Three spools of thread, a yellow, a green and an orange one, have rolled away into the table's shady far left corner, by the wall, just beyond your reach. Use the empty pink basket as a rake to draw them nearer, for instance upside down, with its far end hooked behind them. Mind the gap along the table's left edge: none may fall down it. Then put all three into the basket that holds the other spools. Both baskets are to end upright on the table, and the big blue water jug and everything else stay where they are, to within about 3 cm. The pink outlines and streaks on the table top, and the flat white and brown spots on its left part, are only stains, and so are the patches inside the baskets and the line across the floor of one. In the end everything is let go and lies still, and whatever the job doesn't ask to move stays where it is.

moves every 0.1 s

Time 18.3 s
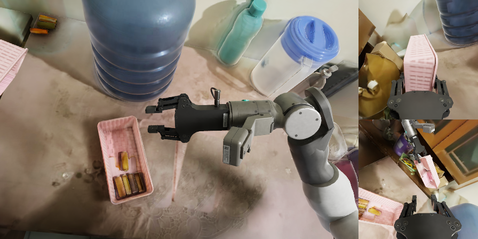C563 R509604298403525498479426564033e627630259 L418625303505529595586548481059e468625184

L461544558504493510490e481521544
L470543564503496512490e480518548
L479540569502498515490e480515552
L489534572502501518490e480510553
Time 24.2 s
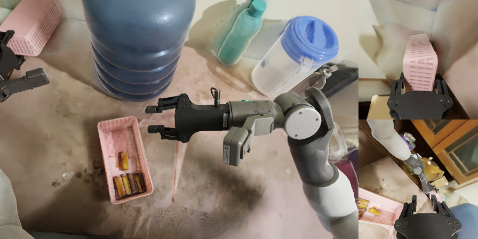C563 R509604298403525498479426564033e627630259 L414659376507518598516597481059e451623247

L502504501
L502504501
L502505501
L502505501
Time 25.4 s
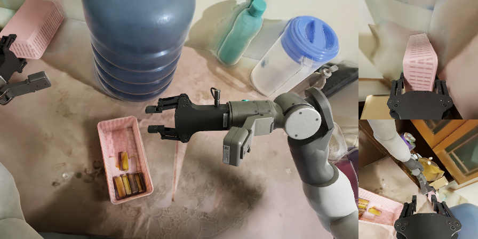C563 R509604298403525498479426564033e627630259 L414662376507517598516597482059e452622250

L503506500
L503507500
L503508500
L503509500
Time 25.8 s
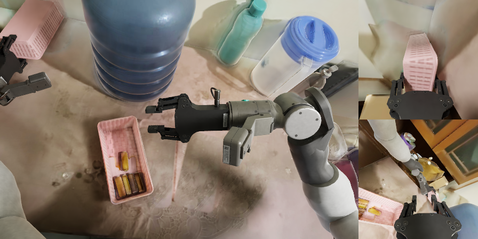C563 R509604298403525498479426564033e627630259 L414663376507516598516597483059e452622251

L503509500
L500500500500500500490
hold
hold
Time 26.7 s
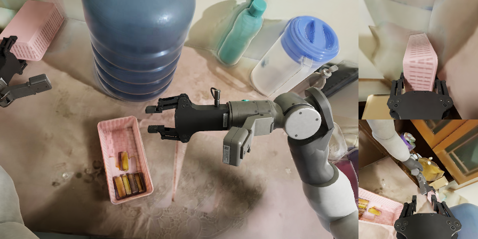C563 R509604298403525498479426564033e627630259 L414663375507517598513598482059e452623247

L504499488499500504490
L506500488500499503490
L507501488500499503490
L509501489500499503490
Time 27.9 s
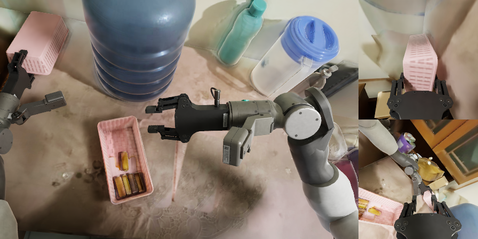C563 R509604298403525498479426564033e627630259 L424663364501518598504598482059e453629227

L509501494
L508501494
L509501491500499501490
L508501492
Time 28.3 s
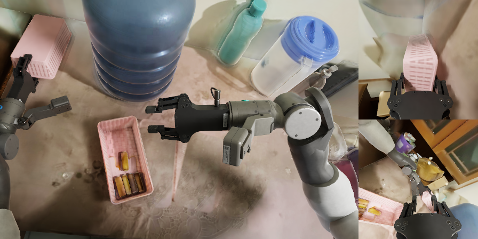C563 R509604298403525498479426564033e627630259 L427663361500518598503598482059e454630223

L508502491
L508501489500500501490
L507501491
L506502490500501501490
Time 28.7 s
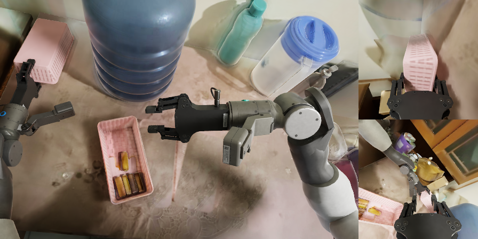C563 R509604298403525498479426564033e627630259 L429663357500518598502598482059e454630218

L507502488
L506501488
L505501488500500501490
L504501486
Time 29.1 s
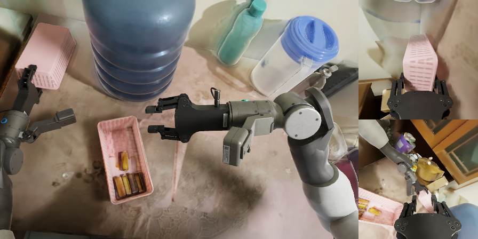C563 R509604298403525498479426564033e627630259 L431663352501518598501598482059e455630213

L505501485
L503501490
L502501490
L502501487
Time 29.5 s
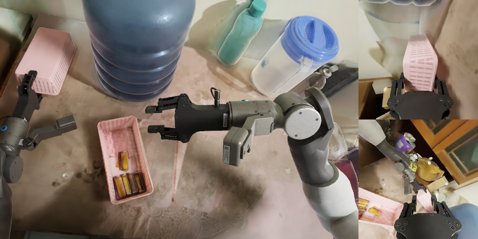C563 R509604298403525498479426564033e627630259 L432663348501518598500598482059e455629209

L502501484
L502501487
L502501487
L502501485500501500490
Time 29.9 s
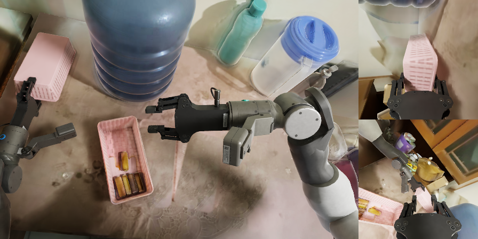C563 R509604298403525498479426564033e627630259 L433663342501518598500598482059e456628204

L502501484
L501501487
L502501487
L502501485
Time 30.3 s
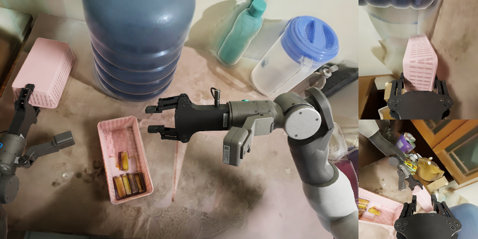C563 R509604298403525498479426564033e627630259 L433663337501518598500598482059e457627199

L502501484
L501500486
L501500486
L500500485500501500490
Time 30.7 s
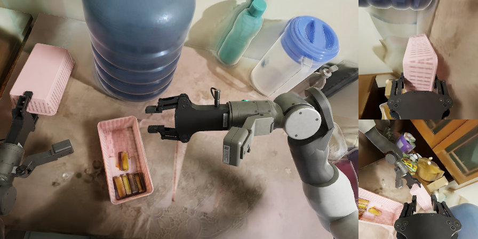C563 R509604298403525498479426564033e627630259 L433663331502518598500598482059e458625195

L500500484
L500500485
L500500485
L499500485500501500490
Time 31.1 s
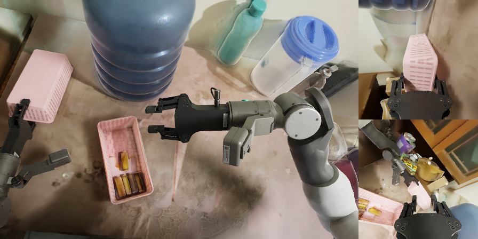C563 R509604298403525498479426564033e627630259 L433663326503518598500598482059e458623190

L499499485
L498499485499501500490
L499499484
L498500484
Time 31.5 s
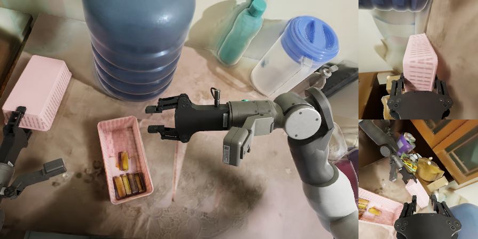C563 R509604298403525498479426564033e627630259 L432663320504519598499598481059e459620186

L499500484500501500490
L499500484
L499500490
L499500490
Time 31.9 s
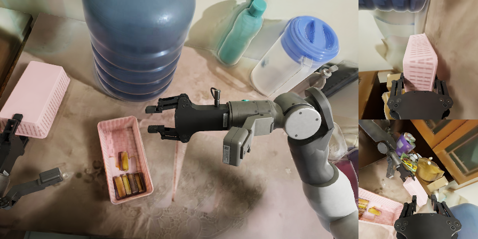C563 R509604298403525498479426564033e627630259 L432663315505519598499598481059e459618183

L499499488500501500490
L498499485
L498499484499501500490
L499499490
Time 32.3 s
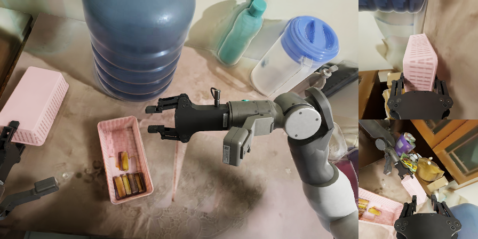C563 R509604298403525498479426564033e627630259 L431662310506520598499598480059e460615180

L499500490
L499500487
L499500487
L499491495499501499490
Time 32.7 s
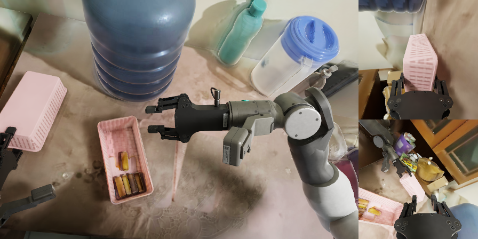C563 R509604298403525498479426564033e627630259 L431662306507520598499598480059e461613178

L499482503498501498490
L498467504498499496490
L497458501498497493490
L495449494498494490490
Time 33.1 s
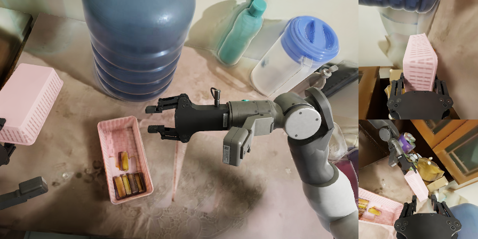C563 R509604298403525498479426564033e627630259 L429649306505524597509597476059e460608174

L494444489498491487490
L494442486497490486490
L495442486497490486490
L495442485497490486490
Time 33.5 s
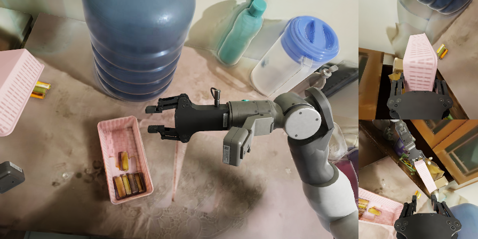C563 R509604298403525498479426564033e627630259 L427626301497528596535590474059e464598167

L494442485497490486490
L493442486497490486490e511498493
L493441486497490487490e507507499
L493436487498490487490
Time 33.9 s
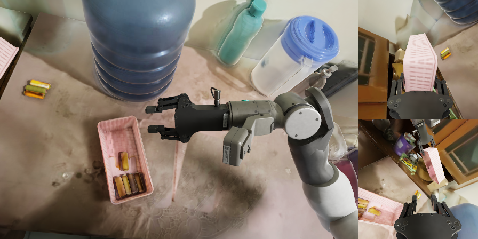C563 R509604298403525498479426564033e627630259 L424604295491536593558577475059e466595164

L493438487498490487490
L495463493499494493490e491502505
L498486498e496508505
L500496501
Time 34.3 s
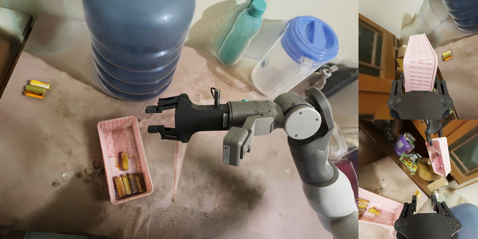C563 R509604298403525498479426564033e627630259 L422592293488539591567571478059e464595165

L500498501
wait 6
L503504501499501497490e499500500
L514518504497502488490e497500502
L530536507495505476490e495502504
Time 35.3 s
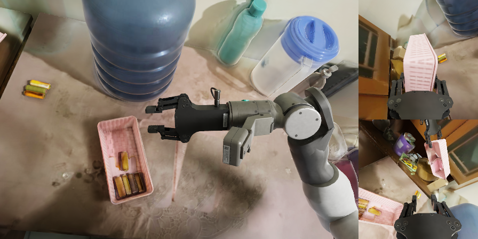C563 R509604298403525498479426564033e627630259 L427596294495542590574562475059e463595165

L547548509492507466490e493503505
L562552507489509458490e490503507
L577549502486512454490e489504508
L583539495485514452490e489504509
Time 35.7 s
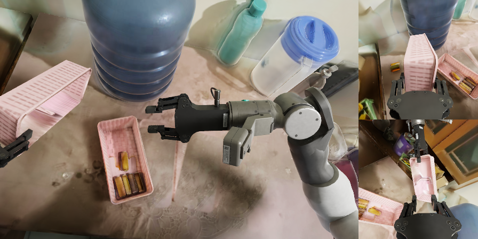C563 R509604298403525498479426564033e627630259 L455615295536549579590504457059e460596168

L584525489484515453490e490504509
L576513484484514457490e491503508
L564502483486513463490e492502507
L546497485489510471490e494502505
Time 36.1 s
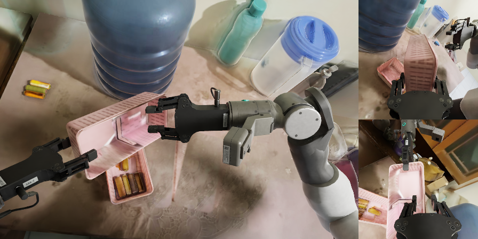C563 R509604298403525498479426564033e627630259 L483619288574533559566447447059e456597171

L526497491493506482490e497501503
L510499496497502493490e499501501
L502500499
hold
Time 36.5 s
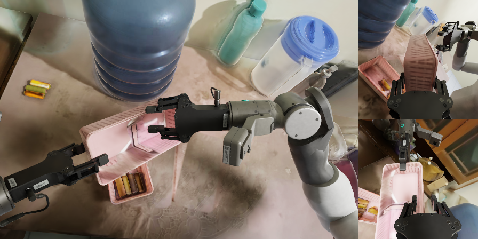C563 R509604298403525498479426564033e627630259 L488618286579528555558438448059e455598172

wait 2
R496504504
R493508507
R494506505
R494506505
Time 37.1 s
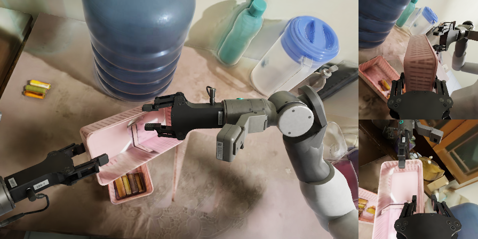C563 R507606300403525498479426564033e626630260 L488618286579527555558438448059e455598172

R492507507e501495506
R494506505e503495506
R495507505
R494509506
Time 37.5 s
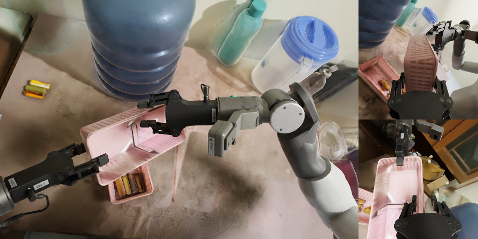C563 R505609303403525498479426564033e626629261 L488618286579527555558438448059e456598172

R495507505
R495506504
R493506506
R495505504500500500467e501496504
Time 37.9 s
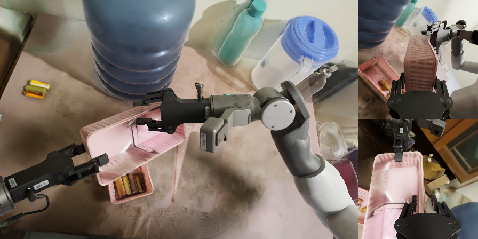C563 R503611305403525498480426564027e624628262 L488618286579527555558438448059e456598172

R498502501500500500467e503497503
R500501500500500500478
hold
hold
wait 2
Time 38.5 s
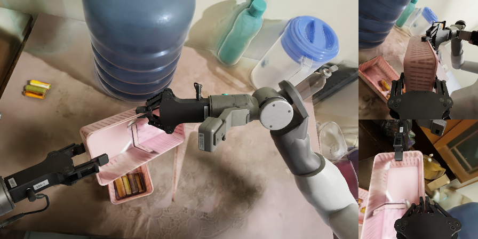C563 R503612305403525498479426564003e625628263 L488618286579527555558438448059e456598172

L500500500500500500515
L500500500500500500515
L500500500500500500512
hold
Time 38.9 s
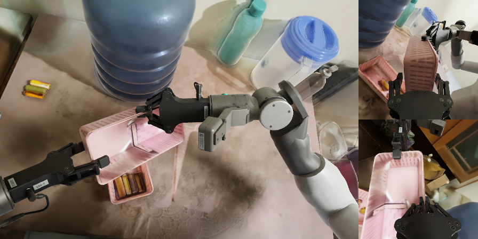C563 R503611305403524498480426564003e625628263 L488618286579527555558438448072e456597172

hold
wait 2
R500493500 L493490494
R500484500 L486479489
R499473499 L477470485
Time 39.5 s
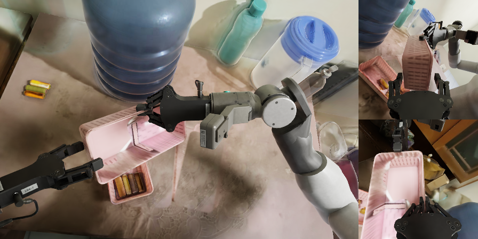C563 R503608305403525498480427565003e625627264 L485612283580526554557437447072e456596171

R500469500 L474465483
R500479500e502489511 L482478490
R499491499e504493506 L492493497
hold
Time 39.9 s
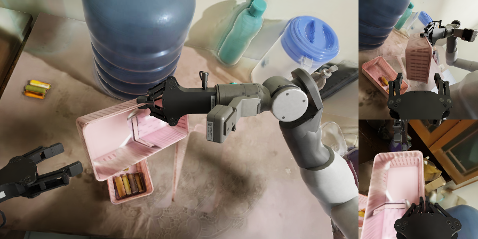C563 R503602305403525498480426565003e625624267 L479605280579527555558438447072e456592169

hold
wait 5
R505502506498502500498e502502497
R518508522494509499498e506509490
R538518543487518498498e511517479
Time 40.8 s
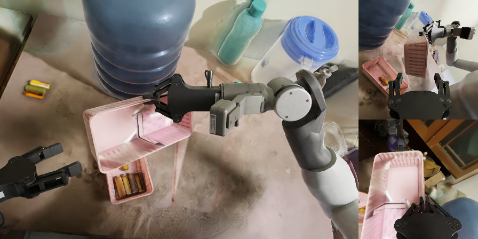C563 R508604311403526505485431570003e626626264 L479605280579527555558438448072e456592169

R561532557481526497498e515524468
R583547563476532496498e519527458
R603561557471536495498e522526451
R619571544469538495498e523522446
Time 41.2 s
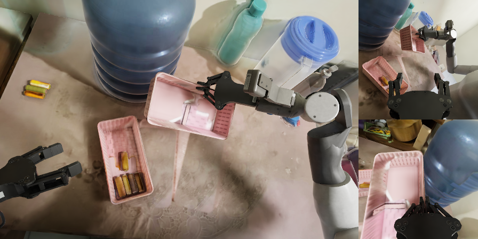C563 R544625333415539536520460590003e633635248 L479605280579527555558438448072e456592169

R628576525469538494498e522517443
R628574506470537494498e521512444
R619564490473533495498e519506449
R602552480478528495498e516502456
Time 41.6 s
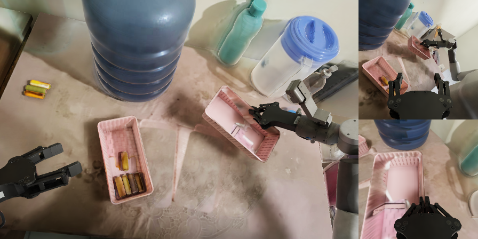C563 R593652333442563552562493578003e641639227 L479605280579527555558438448072e456592169

R579537479483522496498e512499466
R546520484490513498498e508499480
R519507493496505499498e503499491
R504502498
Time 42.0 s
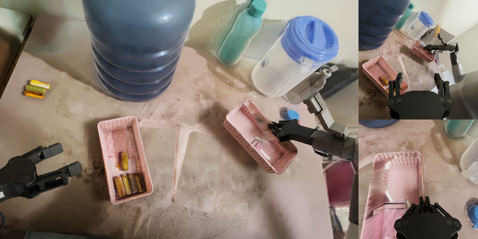C563 R609660328452571552574500568003e643639219 L479605280579527555558438448072e456592169

hold
hold
hold
R500505499
R500511500
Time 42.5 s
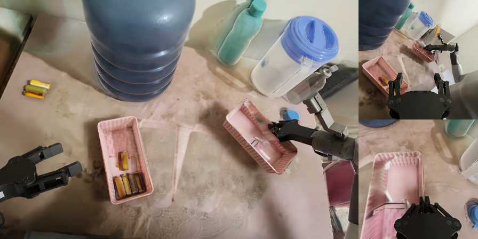C563 R609661328452571552573500568003e643639219 L479605280579527555558438448072e456592169

R500515499
R500515499e506497493
R500514499e509496494
R501516498
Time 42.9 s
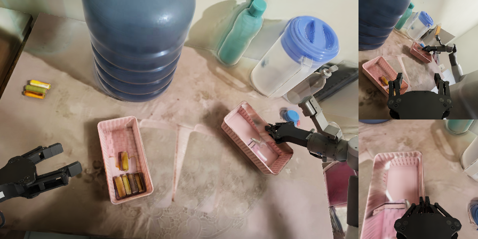C563 R609666328452571552574500568003e644639217 L479605280579527555558438448072e456592169

R499515498
R499514499
R499509499500500500533
R499504498500500500533
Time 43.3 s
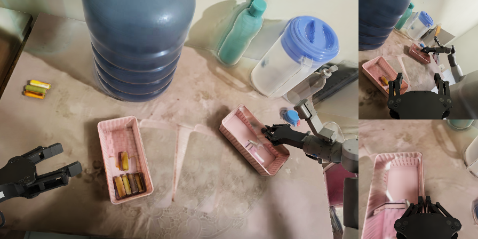C563 R609669328452571552574500568018e643639216 L479605280579527555558438448072e456592169

R499502499500500500526
R499501499500500500508
hold
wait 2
R500490500
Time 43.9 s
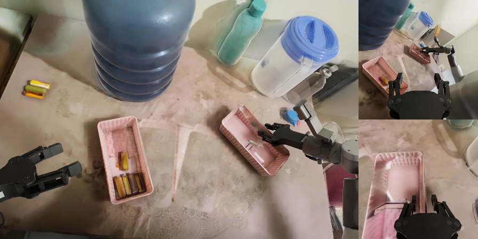C563 R609669327452571552574500568034e644639216 L479605280579527555558438448072e456592169

R500479500
R501467501e518491509
R501462502e521488511
R501460502
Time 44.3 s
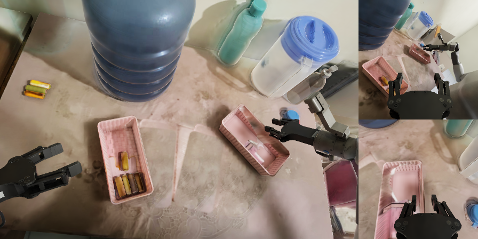C563 R610657328452571552574501567034e649636219 L479605280579527555558438448072e456592169

R499458500
R499473500
R500489501
hold
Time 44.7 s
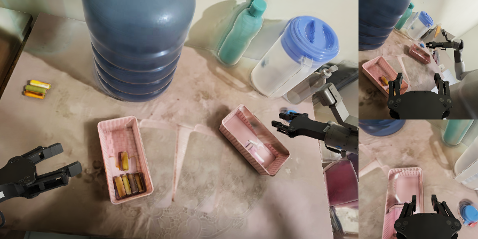C563 R609649328452571552574500568034e652634222 L479605280579527555558438448072e456593170

hold
L497505505500499501500e498503502
L487519516500496503500e494510508
L474538532499492506500e488519517
L464554545497488510500e484526525
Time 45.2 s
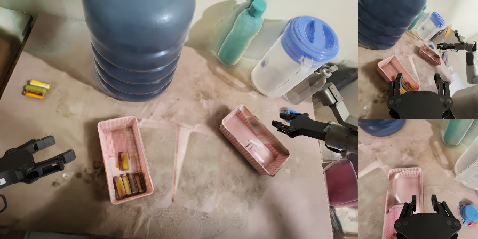C563 R609648328452571552574500568034e652634222 L471616289571534562567442455072e453597174

L458566555496487513500e481529533
L453574560495486516500e479529540
L450576562494486520500e478526545
L448572559493487523500e479521547
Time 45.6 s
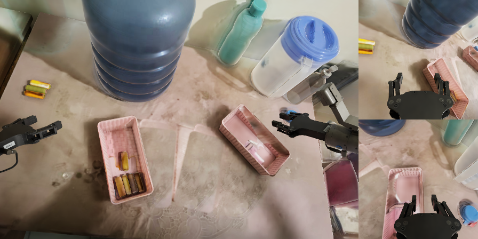C563 R609648328452571552574500568034e653634222 L450647313544556570589461476072e446607189

L447561554494489525500e481515547
L447547547495490525500e483509543
L450533538496492523500e486504537
L460519528497494519500e490501529
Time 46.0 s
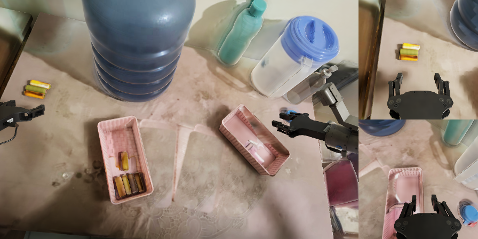C563 R609648328452571552574500568034e653634222 L429666330512570570599492491072e441611204

L475508517499497512500e494500518
L491501509500499505500e497500508
L498500503
L501499502
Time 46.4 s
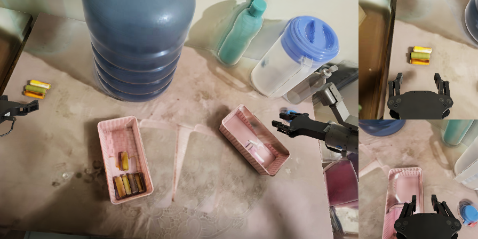C563 R609648328452571552574500568034e653634222 L425667333505571570600500493072e440611208

hold
L501499501
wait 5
L501504505500502500500
L502508509500503500500
L500508506
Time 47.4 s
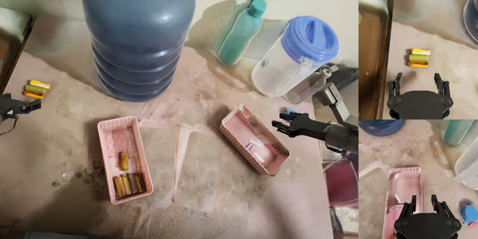C563 R609648328452571552574500568034e653634222 L426669335507571570600500491072e439611211

L500508506500502500500
L500510509500503500500
L499508507
L499507507
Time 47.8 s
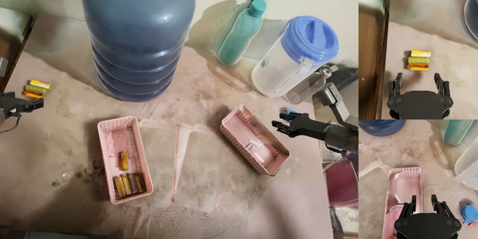C563 R609648328452571552574500568034e653634222 L426672338509571570599500488072e438611214

L500509508500501500500
L500507506
L500507506
L500509509
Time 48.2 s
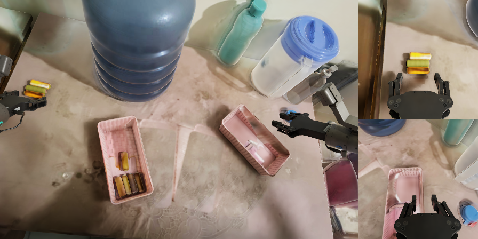C563 R609648328452571552574500568034e653634222 L427675341510571570599500487072e438611217

L499510510
L499509509
L499505505500500500460
L499502502500500500460
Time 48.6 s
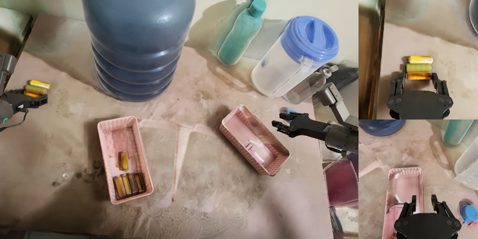C563 R609648328452571552574500568034e653634222 L427677344510571570599500487058e438613220

L499501500500500500460
L500501500500500500460
L499501500500500500460
L499501499500500500460
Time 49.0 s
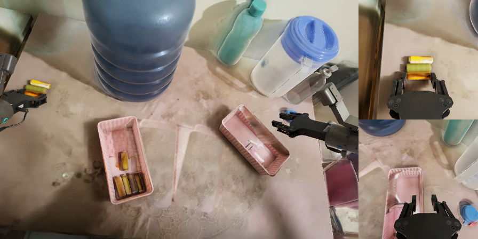C563 R609648328452571552574500568034e653634222 L427678344510571570599500486055e438612220

L500486499
L500471499
L507457494
L513455486
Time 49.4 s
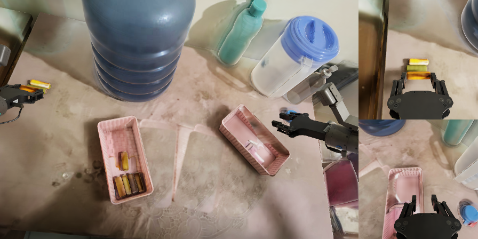C563 R609648328452571552574500568034e653634222 L428666342510571570599500487055e437610217

L520455478
L523456475
L515474484
L505491495
